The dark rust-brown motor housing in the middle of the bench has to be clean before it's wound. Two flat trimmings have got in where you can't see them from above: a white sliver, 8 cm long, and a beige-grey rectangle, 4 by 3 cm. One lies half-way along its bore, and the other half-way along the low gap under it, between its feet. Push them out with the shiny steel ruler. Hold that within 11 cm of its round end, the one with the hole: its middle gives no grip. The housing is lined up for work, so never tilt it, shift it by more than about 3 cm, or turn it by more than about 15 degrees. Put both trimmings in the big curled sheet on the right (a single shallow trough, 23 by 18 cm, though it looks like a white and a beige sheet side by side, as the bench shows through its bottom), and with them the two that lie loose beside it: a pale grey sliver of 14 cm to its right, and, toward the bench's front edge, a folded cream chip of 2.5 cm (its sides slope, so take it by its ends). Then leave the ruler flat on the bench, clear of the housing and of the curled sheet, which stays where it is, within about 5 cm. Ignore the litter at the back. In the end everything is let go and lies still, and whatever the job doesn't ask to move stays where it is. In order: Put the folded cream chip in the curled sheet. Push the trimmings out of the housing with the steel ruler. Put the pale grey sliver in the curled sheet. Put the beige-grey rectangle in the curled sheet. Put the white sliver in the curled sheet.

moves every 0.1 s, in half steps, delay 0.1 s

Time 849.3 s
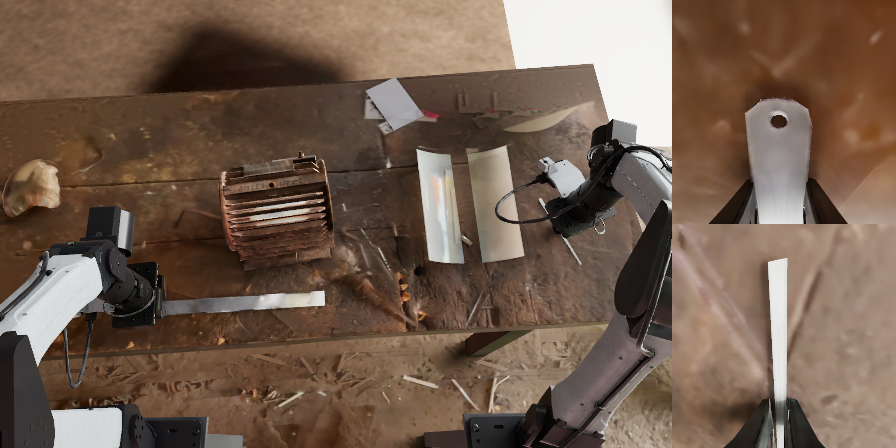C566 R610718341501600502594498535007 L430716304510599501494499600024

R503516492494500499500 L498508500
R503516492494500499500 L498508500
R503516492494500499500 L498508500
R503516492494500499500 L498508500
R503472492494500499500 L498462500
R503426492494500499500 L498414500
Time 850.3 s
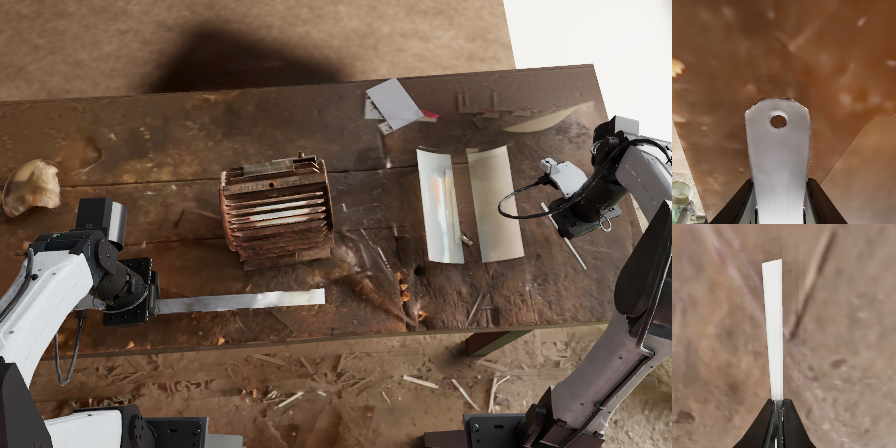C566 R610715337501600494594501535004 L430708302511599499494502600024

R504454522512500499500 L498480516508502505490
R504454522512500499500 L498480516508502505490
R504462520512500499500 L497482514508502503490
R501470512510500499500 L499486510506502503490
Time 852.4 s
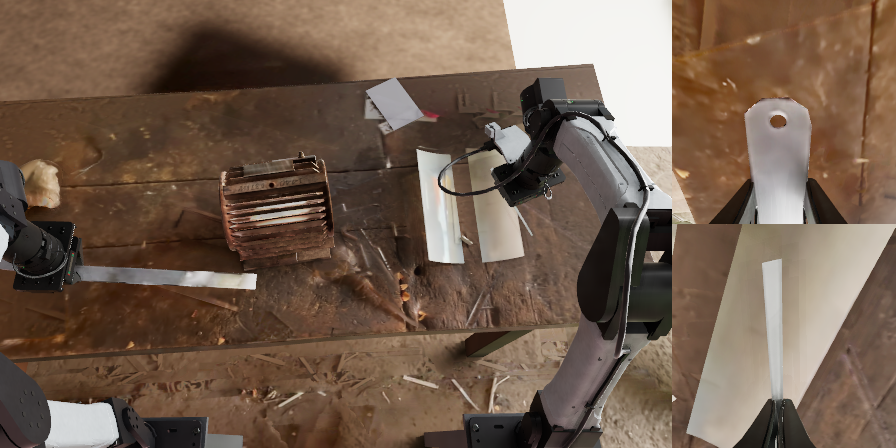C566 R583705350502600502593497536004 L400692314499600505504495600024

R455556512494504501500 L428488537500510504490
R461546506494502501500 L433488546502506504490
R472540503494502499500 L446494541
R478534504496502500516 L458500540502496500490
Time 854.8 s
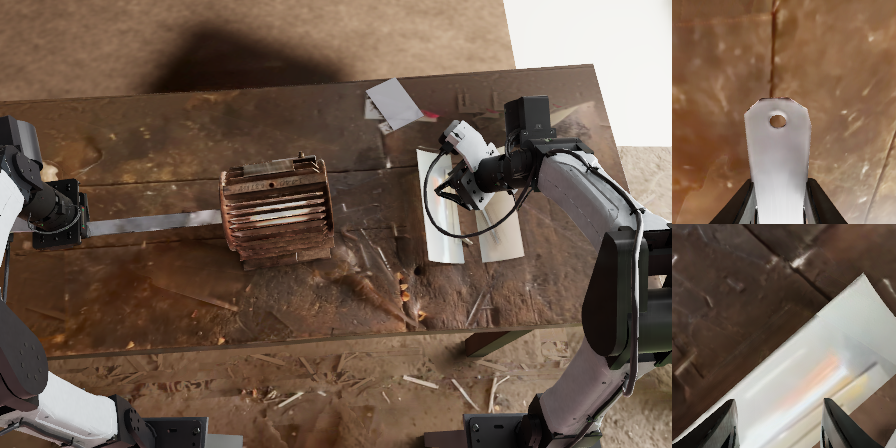C566 R552700356447580528562513577043 L402694332496599514486486598024

R425488470519458536500
R425488470521458536500
R425494468519458536500
R443504468510468525500
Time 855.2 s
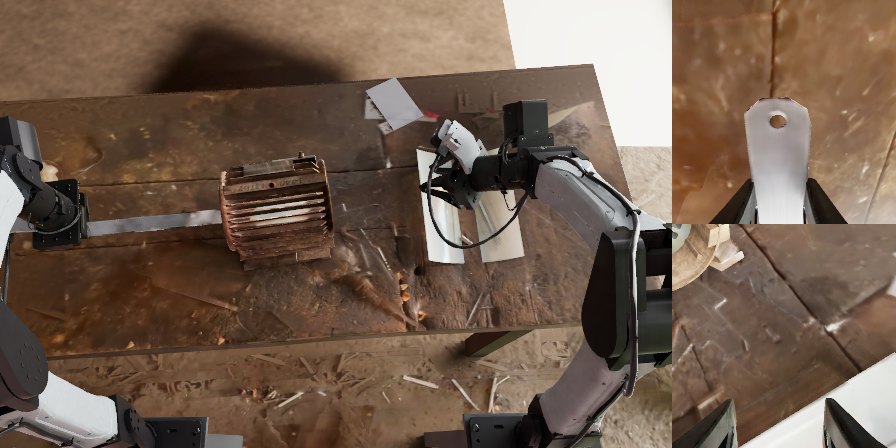C566 R544695357430566529545509589044 L402694332496599514486486598024

R447510469506470523500
R449518471504472522500
R449522471504472522500
R459534470496478516500
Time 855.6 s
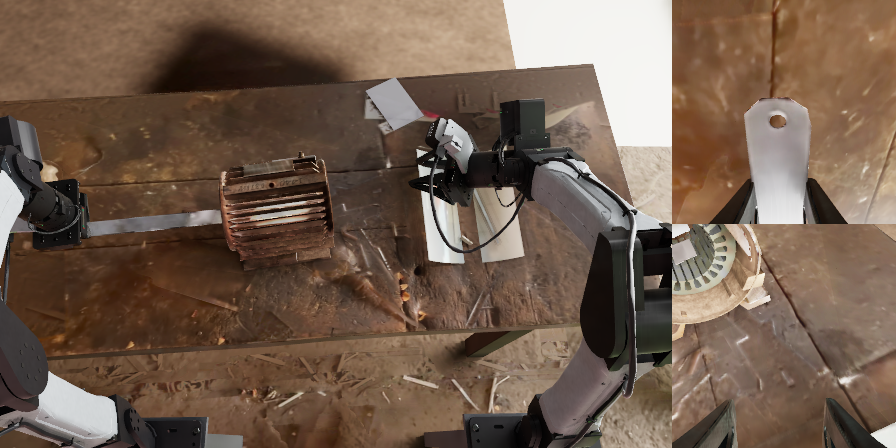C566 R538690356420554526533503594044 L402694332496599514486486598024

R463538470495480514500
R465538472495482514500
R463538472497480514500
R463538472495480514500
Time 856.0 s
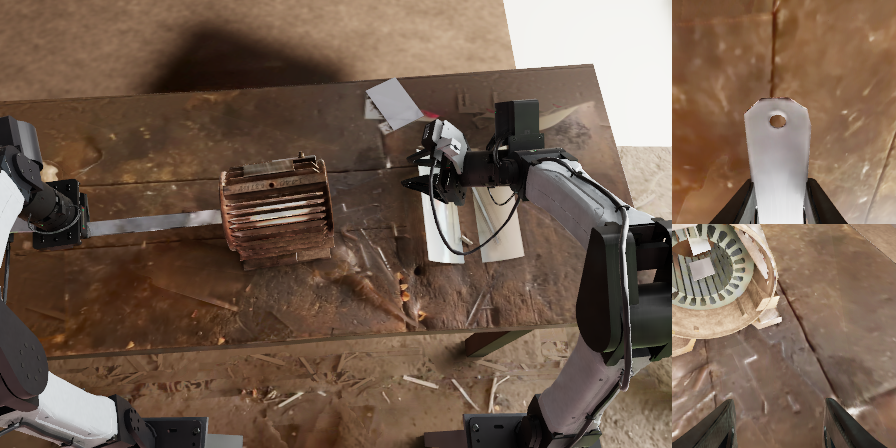C566 R535688356415548523526500597044 L402694332496599514486486598024

R465538472497480514500
R468538475495484512500
R474536475493486509500
R478540474489490505500
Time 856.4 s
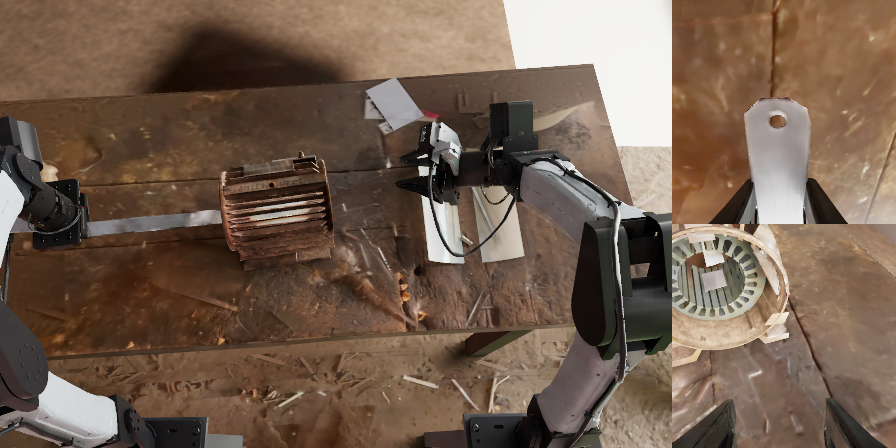C566 R532688356411542519520498598044 L402694332496599514486486598024

R480542476490492503500
R482542476488492503500
R482544476488492503500
R484544476488494501500
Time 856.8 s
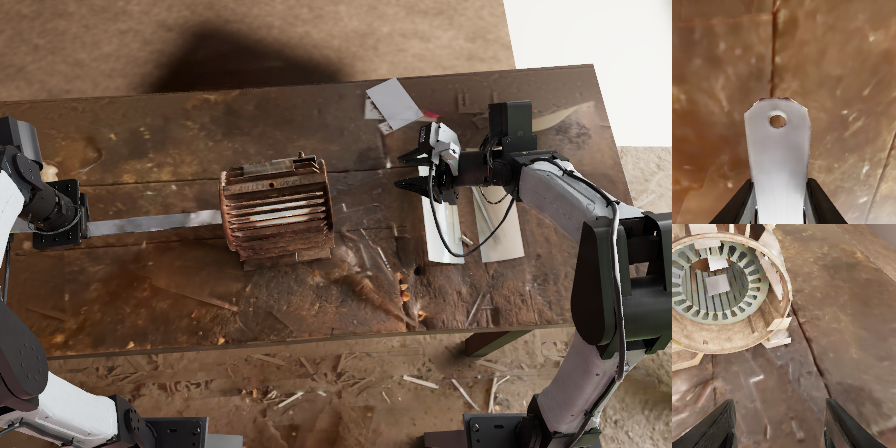C566 R531688355411541518519497598044 L402694332496599514486486598024

R488538479490496501500
R493520489494498501500
R498506496
hold
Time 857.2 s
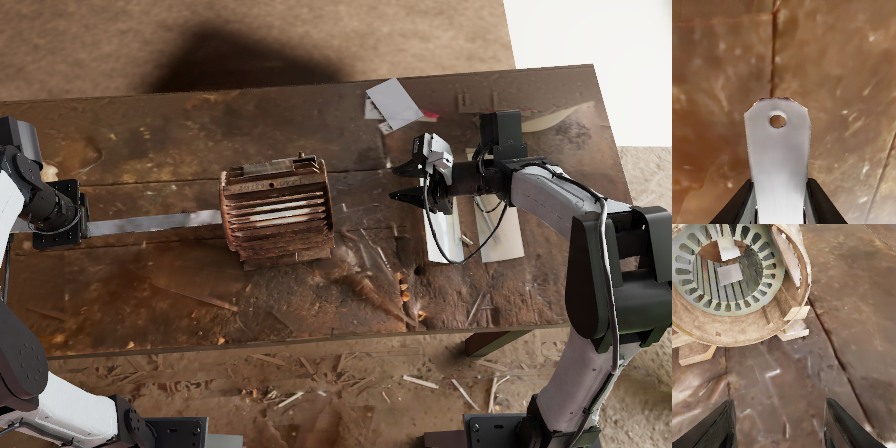C566 R529693352410541514517502599044 L402694332496599514486486598024

hold
hold
L497510506503504494490
L497520510503506490490
L499524508501506492490
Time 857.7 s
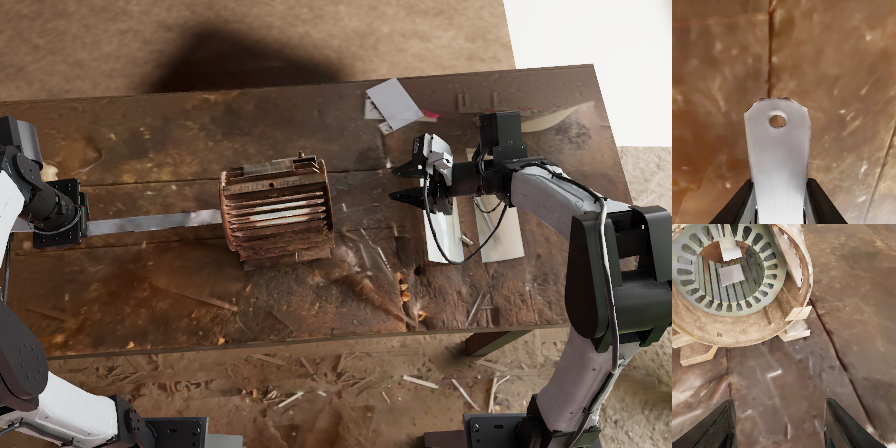C566 R529693352410541514516502599044 L401694333497599516487484598024

L502530502497504494490
L512530499494504495490
L518528498492502495490
L526526499492502495490
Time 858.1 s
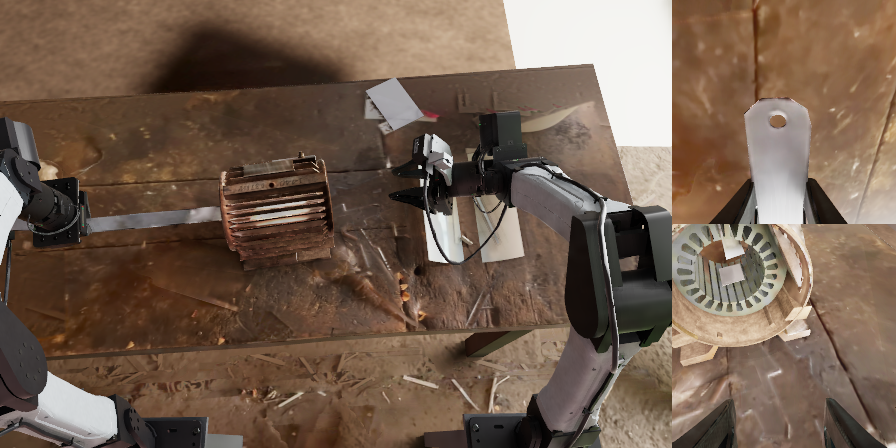C566 R529693352410541514516502599044 L401695334498598518488482598024

L534524501494502495490
L544524504494502495490
L546522503494500497490
L544518504494498497490
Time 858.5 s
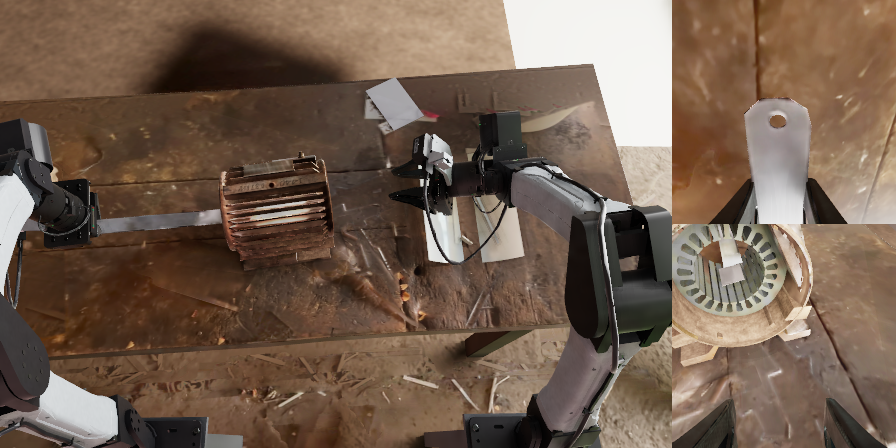C566 R529693352410541514516503599044 L406696334500598518489482598024

L538516502494498497490
L532514501
L526514501
L524512500
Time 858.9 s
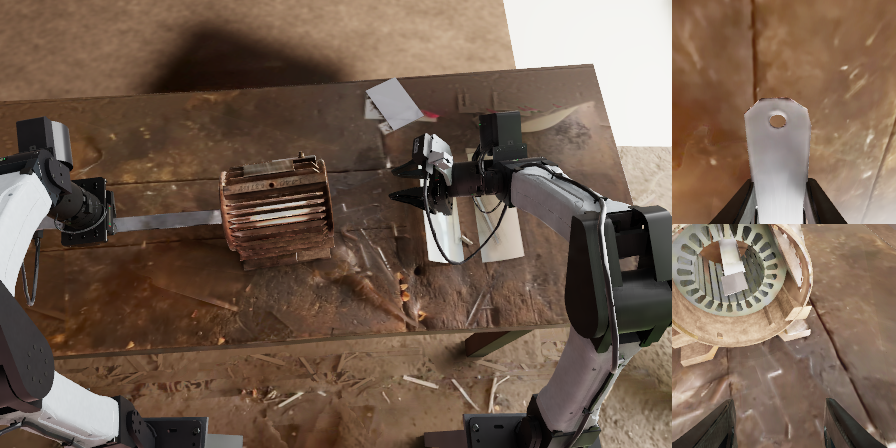C566 R529693352410541514516503599044 L411697335501598517489483598024

L524512500
L524512500
L520512500
L514510499
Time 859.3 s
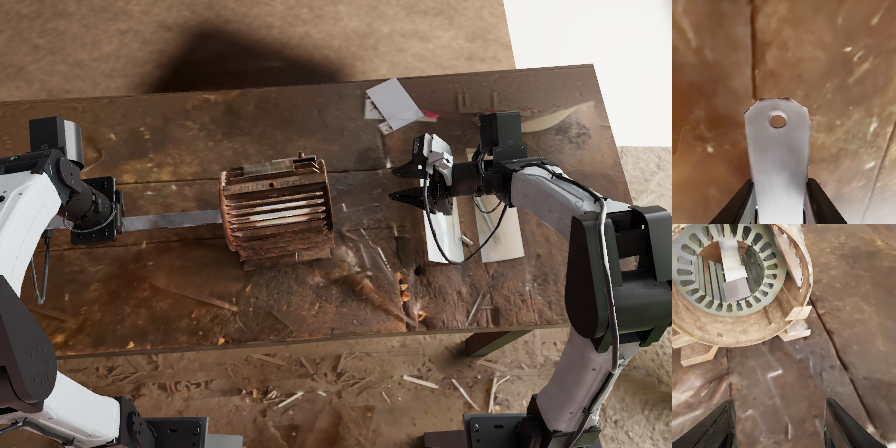C566 R529693352410541514516503599044 L415697336502599517489483598024

L508510499
L506510497
L504510496
L504510496
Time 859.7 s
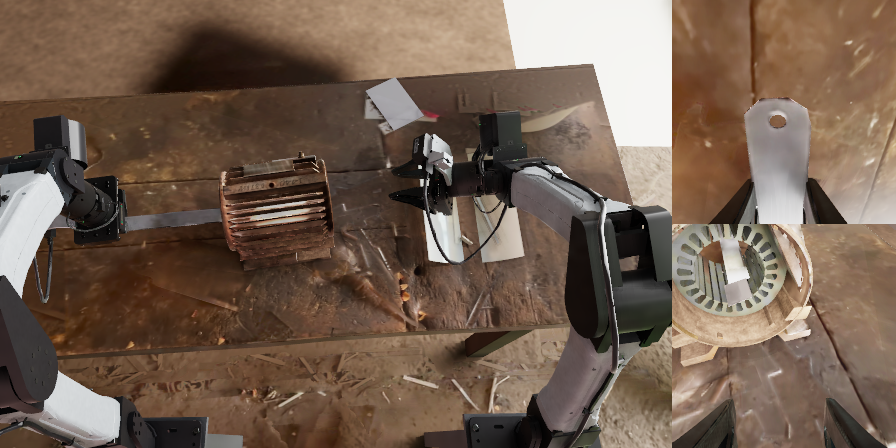C566 R529693352410541514516503599044 L416697336502599517488483598024

L504510498
L502510498
L500510498
L500508498
L500508498
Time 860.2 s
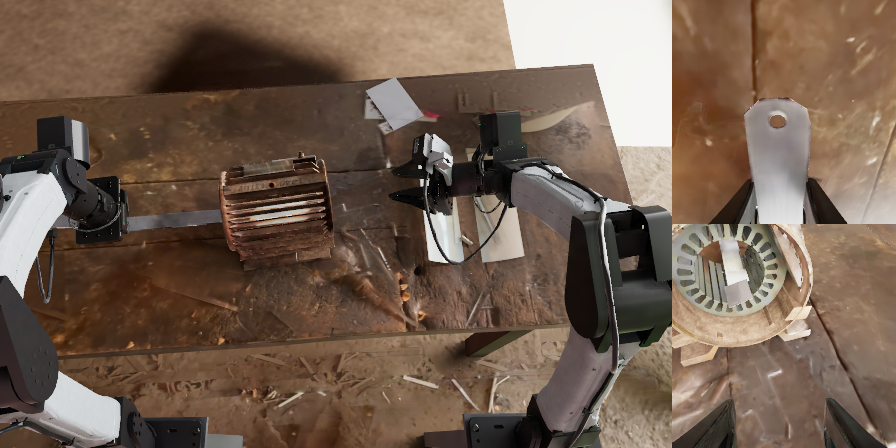C566 R529693352410541514516503599044 L416698336501599517489484598024

L500508498
L498508498
L498506498
L498504500
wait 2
